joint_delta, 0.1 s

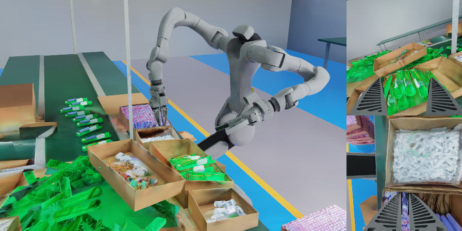R joints 41 -12 -143 -102 85 -39 35, 423 -87 83, -11 0 -99, 99 -2 -11, 16. L joints 158 -5 -54 -157 -26 12 -31, 312 410 226, 94 -3 -35, -13 -95 -28, 119. Camera 1006 1684 818, -32 -88 -34, -94 34 0

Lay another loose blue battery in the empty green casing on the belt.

R532475515392561474343501
